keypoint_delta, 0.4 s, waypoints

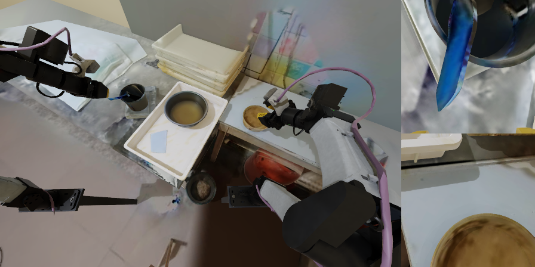R 257 431 325, -39 61 69, 67 -32 67, 44. L -379 403 381, 27 87 40, 95 -17 -25, 39. Camera 609, 1 89 46, 100 -1 0

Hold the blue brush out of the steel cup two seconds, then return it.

R500500500503498503497501497 L483531524518495484517496507
